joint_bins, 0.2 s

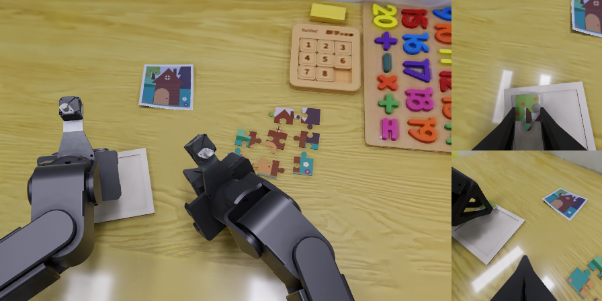R joints -14 1 24 -89 -11 24 42, 454 52 56, 58 64 -50, 75 -66 2, 0. L joints 27 -28 -52 98 32 59 -62, 467 199 30, 57 10 -82, 17 -98 0, 28. Camera 108 -27 760, 49 4 -87, 8 -100 0

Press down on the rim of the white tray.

123 127 131 136 125 135 128 0 128 128 128 128 128 128 128 62
